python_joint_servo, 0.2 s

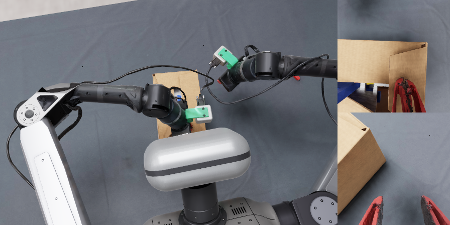R joints 38 127 -56 -24 -67 42, 466 -208 206, 39 27 -88, 57 -82 0, 39. L joints -44 166 -59 3 66 -12, 319 -54 239, -5 -39 -92, -99 11 0, 0. Camera -26 80 1287, 36 -8 -93, -22 -98 0
right.servo_j([0.657, 2.219, -0.970, -0.423, -1.161, 0.740])
right.gripper.move(0.039)
left.servo_j([-0.771, 2.898, -1.029, 0.052, 1.158, -0.202])
left.gripper.move(0.000)

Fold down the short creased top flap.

right.servo_j([0.562, 2.078, -1.026, -0.500, -1.040, 0.647])
right.gripper.move(0.040)
left.servo_j([-0.716, 2.902, -1.076, 0.086, 1.177, -0.166])
